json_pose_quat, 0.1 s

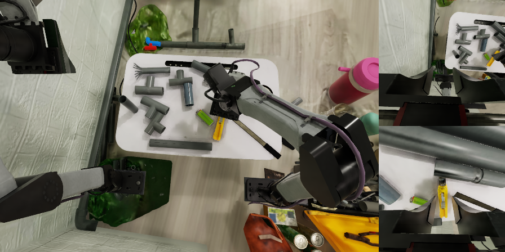R 261 -93 18, 25 -6 -97, -21 -98 0, 44. L 273 330 303, 47 1 -88, 3 -100 1, 54. Camera 56 -2 712, 22 4 -98, 6 -100 -3
{"right": {"position": [0.261, -0.093, 0.018], "rotation": [0.016, 0.986, -0.104, 0.126], "gripper": 0.044}, "left": {"position": [0.273, 0.330, 0.303], "rotation": [0.001, -0.970, -0.017, -0.242], "gripper": 0.054}}

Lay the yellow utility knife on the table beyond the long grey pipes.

{"right": {"position": [0.263, -0.092, 0.018], "rotation": [0.014, 0.986, -0.104, 0.128]}, "left": {"gripper": 0.055}}
